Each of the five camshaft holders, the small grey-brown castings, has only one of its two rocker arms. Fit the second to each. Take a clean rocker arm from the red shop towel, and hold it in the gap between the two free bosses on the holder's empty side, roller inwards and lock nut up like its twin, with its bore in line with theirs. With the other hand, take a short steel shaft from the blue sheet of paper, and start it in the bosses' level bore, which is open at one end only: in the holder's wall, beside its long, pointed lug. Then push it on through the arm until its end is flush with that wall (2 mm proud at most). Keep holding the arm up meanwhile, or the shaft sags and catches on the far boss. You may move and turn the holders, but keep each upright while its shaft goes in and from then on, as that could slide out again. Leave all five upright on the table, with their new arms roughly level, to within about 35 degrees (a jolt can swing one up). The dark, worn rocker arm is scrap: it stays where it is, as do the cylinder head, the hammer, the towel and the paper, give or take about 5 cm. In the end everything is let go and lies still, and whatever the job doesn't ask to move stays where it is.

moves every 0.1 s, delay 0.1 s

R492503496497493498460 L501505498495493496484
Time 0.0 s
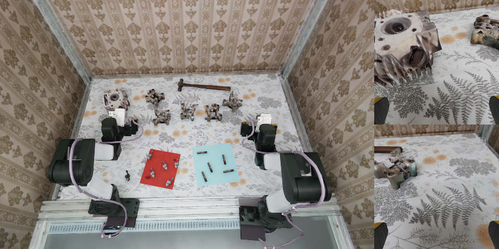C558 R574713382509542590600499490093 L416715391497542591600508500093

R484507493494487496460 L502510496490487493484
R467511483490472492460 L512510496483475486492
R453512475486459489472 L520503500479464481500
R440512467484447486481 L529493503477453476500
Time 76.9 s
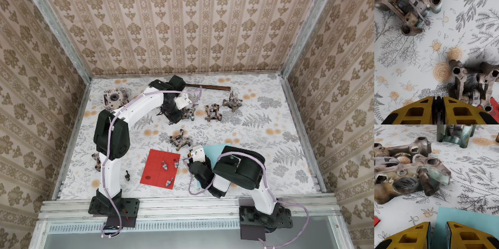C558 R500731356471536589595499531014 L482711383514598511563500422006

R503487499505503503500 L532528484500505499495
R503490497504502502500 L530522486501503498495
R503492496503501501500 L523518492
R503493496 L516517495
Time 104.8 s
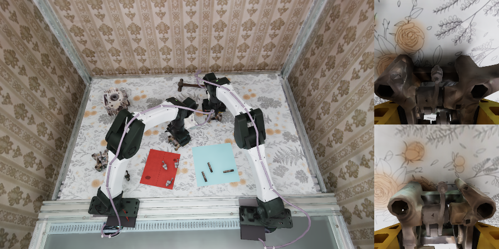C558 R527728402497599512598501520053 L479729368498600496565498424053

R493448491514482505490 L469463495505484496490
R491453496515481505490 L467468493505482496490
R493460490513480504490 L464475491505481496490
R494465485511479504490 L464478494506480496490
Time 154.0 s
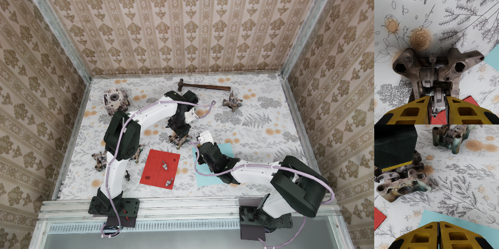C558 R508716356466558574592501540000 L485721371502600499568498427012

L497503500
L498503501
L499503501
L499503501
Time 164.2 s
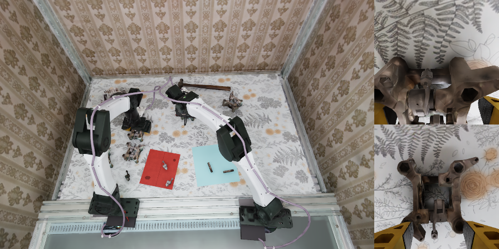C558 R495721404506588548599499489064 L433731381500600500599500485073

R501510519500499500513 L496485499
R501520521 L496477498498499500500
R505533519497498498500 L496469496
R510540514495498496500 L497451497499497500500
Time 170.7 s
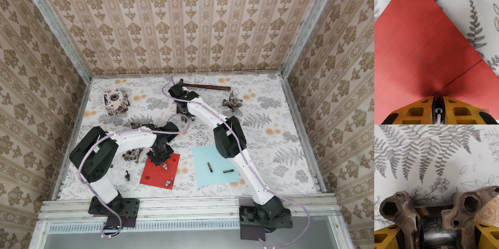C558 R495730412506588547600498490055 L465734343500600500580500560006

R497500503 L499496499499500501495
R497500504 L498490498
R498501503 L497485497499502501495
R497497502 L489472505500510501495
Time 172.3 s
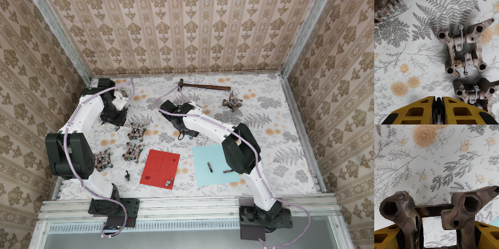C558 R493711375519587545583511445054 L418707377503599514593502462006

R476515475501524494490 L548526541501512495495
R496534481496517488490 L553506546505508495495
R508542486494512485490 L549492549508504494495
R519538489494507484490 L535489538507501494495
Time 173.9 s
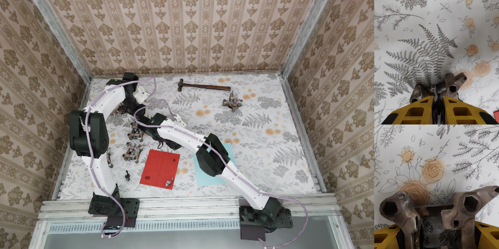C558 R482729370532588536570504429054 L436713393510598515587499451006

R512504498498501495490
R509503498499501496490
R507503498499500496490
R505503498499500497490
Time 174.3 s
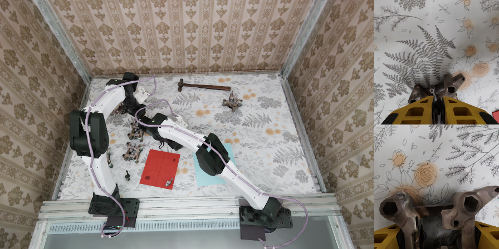C558 R484729370534587534569501428054 L437713393510598514587498451006

R503502499
R502501500
hold
hold
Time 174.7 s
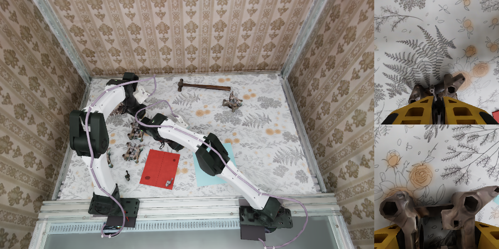C558 R484730369535587534569500428054 L437713393510598515587498451006

hold
R501500500501499499520
R501500500501499499520
R501500500501500499519
R497499499
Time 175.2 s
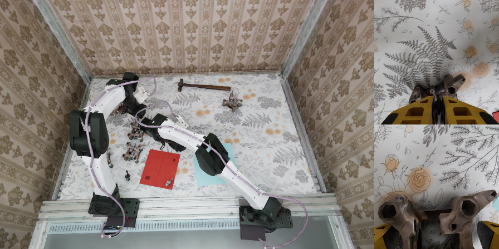C558 R486730370538585535570499428073 L437713393510598515587499451006

R495499498499500503500
R495500498499500503500
R495500498499500503500
R494498498499500503500
R494497497499500503500
R492492495500500504500
R492489494500500505500
R489480492502501506500
R486472490503501508500
R480450491508499513500
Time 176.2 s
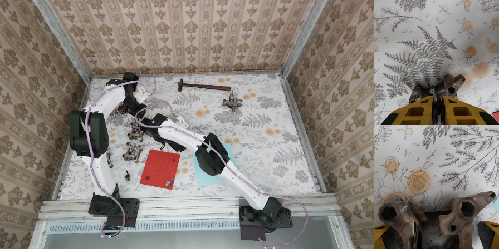C558 R486729370538585536569500427073 L437713393510598515587499451006

R476429493512497518500
R494434481512482517500
R511451470511469514500
R529482459507458506500
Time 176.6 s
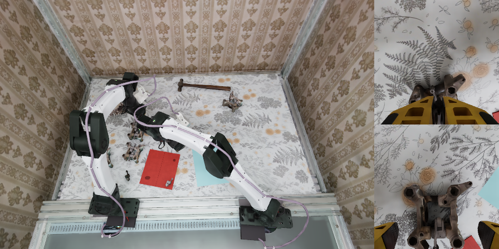C558 R491714360529586542576506435073 L437713393510598515587499451006

R520501464506451506500
R517515464504448504500
R519520460502446502500
R516516462502449503500
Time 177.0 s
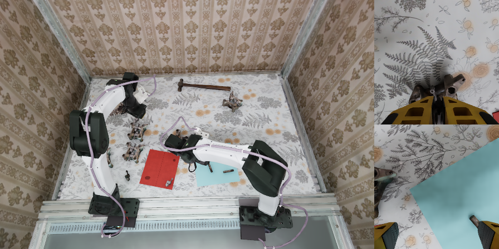C558 R512719344515587547596498473073 L437713393510598515587499451006

R513511464502451504500
R505508472502459505500
R502507476502465505500
R494503485502473506500
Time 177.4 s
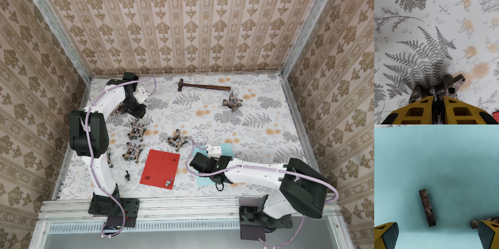C558 R524725332500588547599494511073 L437713393510598515587499451006

R490501490502480507500
R483497497503486508500
R481495500503491508500
R480495502503493508500
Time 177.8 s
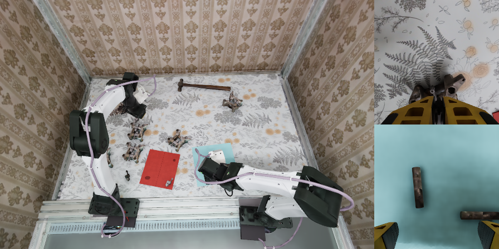C558 R527727329496589546597493524073 L437713393510598515587499451006

R480494502502494508500
R481494502502495509500
R481494502502495509500
R483494503503496508500
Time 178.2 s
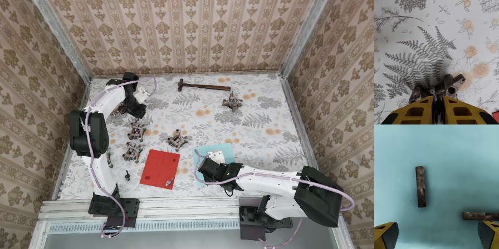C558 R525726328493589546596495526073 L437713393510598515587499451006

R487496503502497506500
R491498502502498504500
R495499501
R498499501
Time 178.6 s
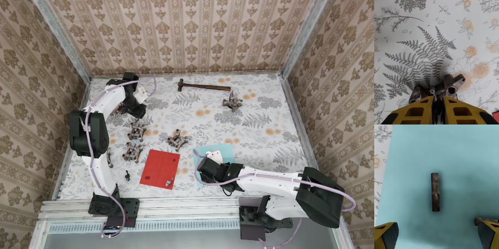C558 R522726329487587547596499529073 L437713393510598515587499451006

hold
hold
hold
hold
R500505504500500500460
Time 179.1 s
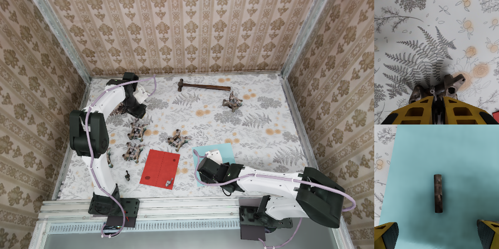C558 R521725329486587547596500529073 L437713393510598515587499451006

R499509509500500500460
R498516512499499499471
R497522514499499499491
R498523510499499499495
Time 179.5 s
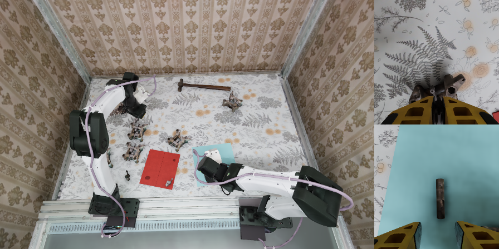C558 R520728331485587547595500530027 L437713393510598515587499451006

R498520507
R498515505
R499513505
R500510504
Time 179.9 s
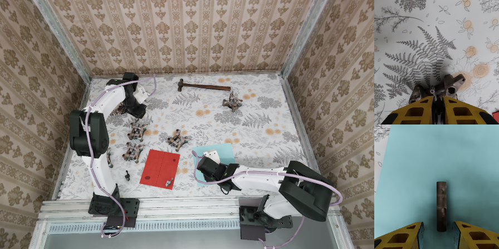C558 R520733332484587547595500532027 L437713393510598515587499451006

R501507503
R502506503
R503506502
R504506502
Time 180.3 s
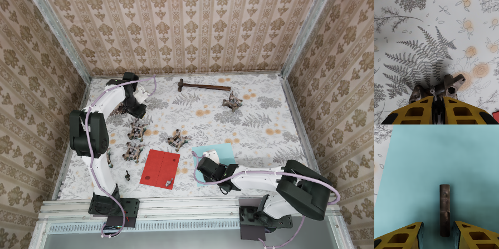C558 R519733332483586548595501532027 L437713393510598515587499451006

R505506501
R504506501
R502504500
hold
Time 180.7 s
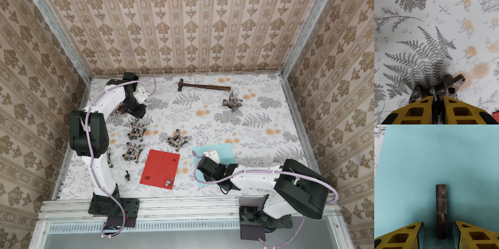C558 R520735333485587547595500531027 L437713393510598515587499451006

hold
hold
hold
R500500500500500500474
R500500500500500500474
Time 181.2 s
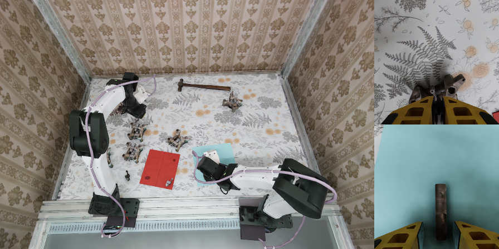C558 R520735333485587547595500531011 L437713393510598515587499451006

R500500500500500500490
R501500500500500500492
R501500500500500500492
R501500500500500500492
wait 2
R501498500
R502496499500500499492
R501491499500499499492
R499485499500497499492
R491475512502487501492
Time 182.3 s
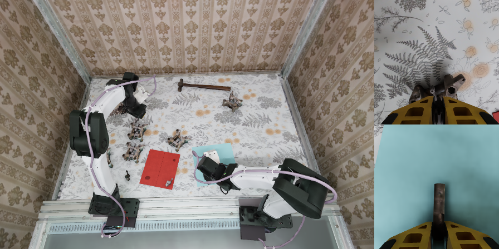C558 R520734333485587546595499532009 L437713393510598515587499451006

R481466526505478503492
R472465543509469506492
R464467551511462508492
R462474550511463508492
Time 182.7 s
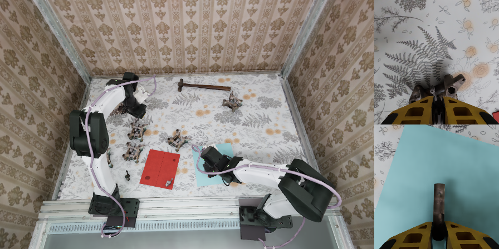C558 R518728343475586545587500549009 L437713393510598515587499451006

R460479547511465508492
R459483535509473507492
R461486527507481506492
R466487518505488505492
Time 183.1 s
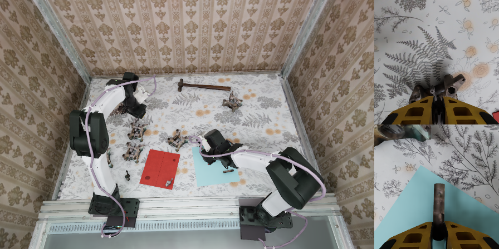C558 R511728354463583540573499569009 L437713393510598515587499451006

R472488514504492505492
R478488510503495505492
R481487508503496505492
R483486507503497505492
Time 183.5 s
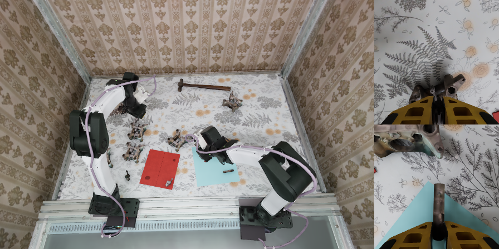C558 R508728356461583539570499571009 L437713393510598515587499451006

R484486507503497505492
R485487507503498505492
R485487507503498505492
R487489506503498504492
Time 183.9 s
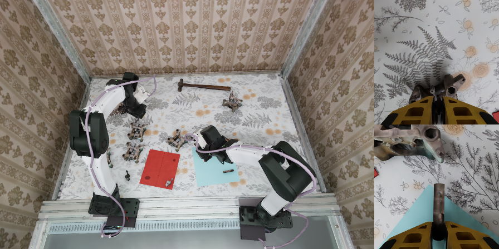C558 R507727357459582540570499572009 L437713393510598515587499451006

R490493503502498503492
R494497500
R496500499
R498500499
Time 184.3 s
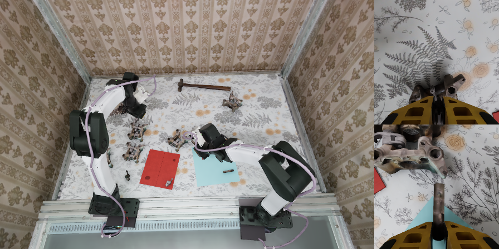C558 R505725358457581540569500573009 L437713393510598515587499451006

hold
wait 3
R497500501
R495501501
R492502502
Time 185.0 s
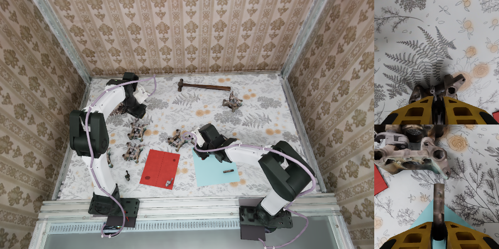C558 R503725358456580540568500574009 L437713393510598515587499451006

R492503502499501499492
R495503502
R496502503
R498504502499502499492
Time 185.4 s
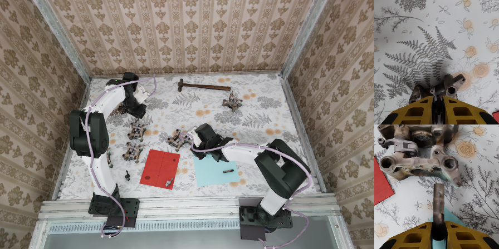C558 R500725358455580539566500575009 L437713393510598515587499451006

R499504502499503499492
R498504502498503499492
R496503503499503499492
R497503503499503499492
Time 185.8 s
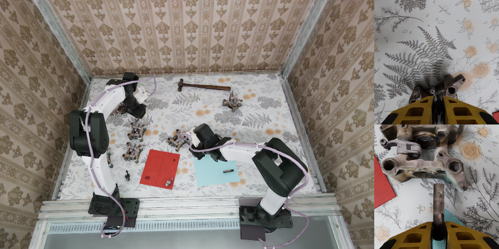C558 R498726358455581538565500576009 L437713393510598515587499451006

R501503501498504498492
R504503501498504498492
R505503501499505499492
R506504500498505498492
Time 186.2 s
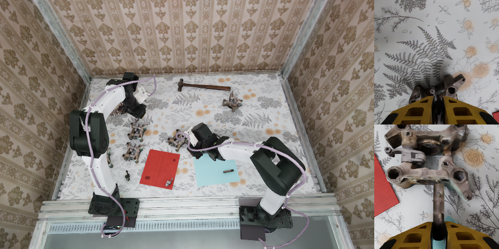C558 R497726359454580538565500576009 L437713393510598515587499451006

R507505500498505498492
R506505499498504498492
R506505499498503498492
R505504498498502498492
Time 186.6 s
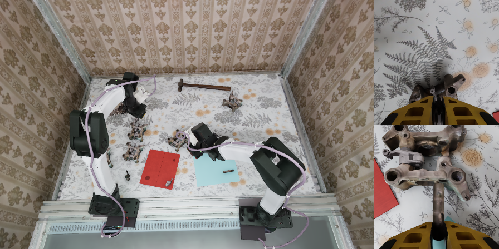C558 R497726359455580539567501574009 L437713393510598515587499451006

R504504498
R504504498
R503503498
R502502499
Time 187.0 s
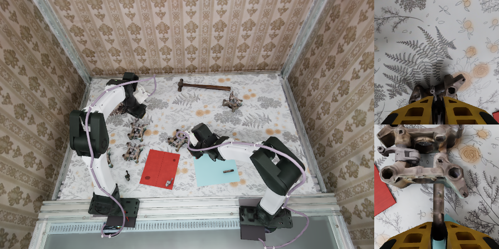C558 R498727359457581539568501573009 L437713393510598515587499451006

R501501499
hold
hold
hold
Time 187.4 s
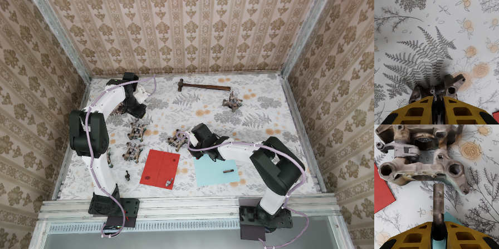C558 R498727358457582538568501573009 L437713393510598515587499451006

R499501501499503501492
R498502502496506503492
R497502503497506503492
R495501505498504502492
R494498506499502502492
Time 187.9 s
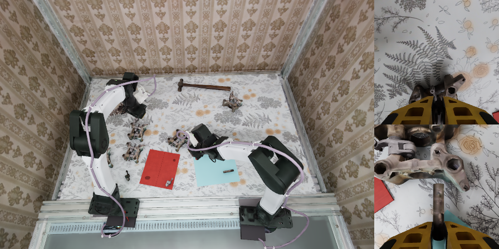C558 R498729358458583537571504570009 L437713393510598515587499451006

R493497507
R495497505
R496498503
R497497503
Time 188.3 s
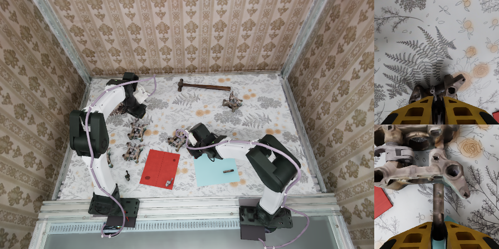C558 R497729359458583537571505570009 L437713393510598515587499451006

R497496503
R497496503
R497496503
R498497502
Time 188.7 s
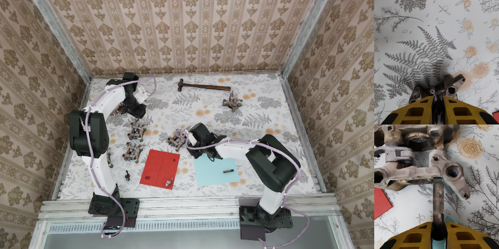C558 R497729360458583537572505570009 L437713393510598515587499451006

R499498501
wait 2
R499499501
R498499502
R498500502
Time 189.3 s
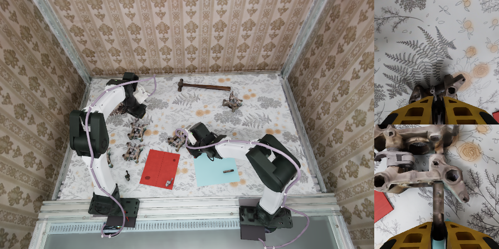C558 R497728360457582538572505570009 L437713393510598515587499451006

R499502502
R499503501
R499502501
hold
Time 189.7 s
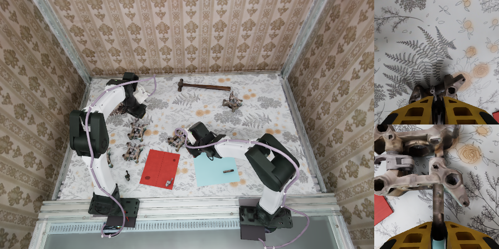C558 R496729361458582538572505569009 L437713393510598515587499451006

R499501501
R498501502
R497500503
R497500503
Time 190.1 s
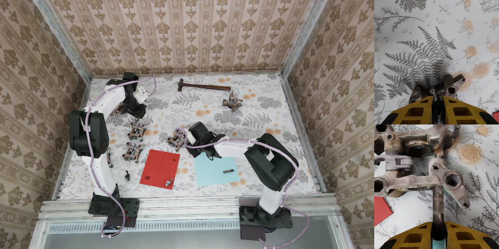C558 R496729361458583537572505569009 L437713393510598515587499451006

R497500503
R497500503
R497500503
R497500503
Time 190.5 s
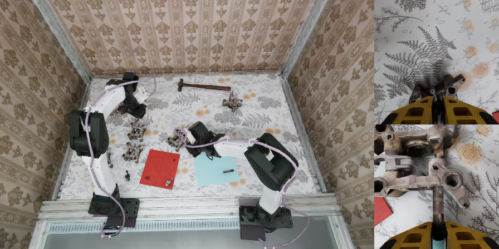C558 R496729361459583537572505569009 L437713393510598515587499451006

R498500503
R498500503
R497500503
R497500502
R497500503
R498500503
R498500503
R498500502
R498500502500500501492
R499500501
R498500502
R497500502
R497500502
R497500502
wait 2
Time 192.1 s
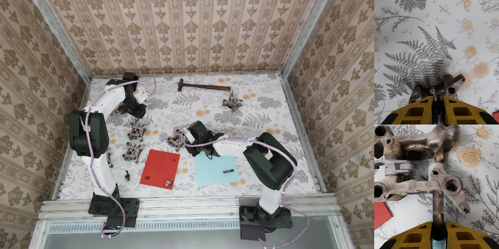C558 R495729361458583537572505569009 L437713393510598515587499451006

hold
R500500500500498498492
R500499501499496495492
R500498501499495493492
R502498500498493491492
R505499498498494492492
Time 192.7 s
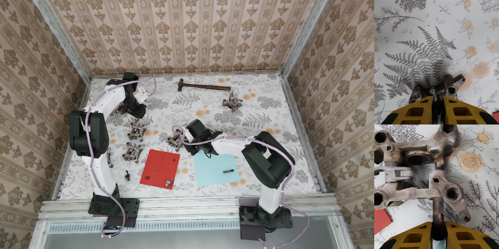C558 R494728363460584536571504570009 L437713393510598515587499451006

R506499497499495494492
R505499496499496495492
R505499496499496496492
R504499496499496496492
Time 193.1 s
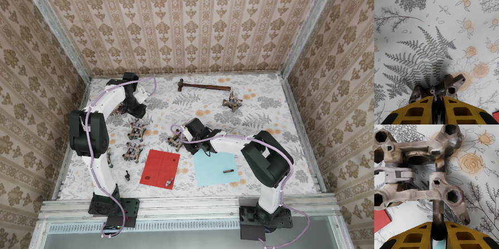C558 R494728363461585535569502572009 L437713393510598515587499451006

R504500496499497497492
R503500496
R503500497
R502500497
